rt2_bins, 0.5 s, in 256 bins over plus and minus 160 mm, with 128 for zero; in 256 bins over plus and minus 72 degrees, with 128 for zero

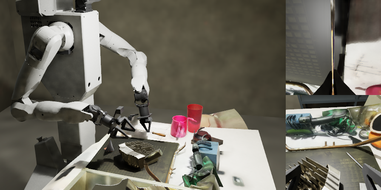R 447 -247 199, 93 0 -36, 0 -100 1, 89. L 437 61 69, 26 -16 -95, -3 98 -18, 3. Camera 997 -1600 931, -31 88 -34, 94 34 0

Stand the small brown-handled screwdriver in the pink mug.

0 128 128 128 128 128 128 3 152 128 196 91 164 170 255
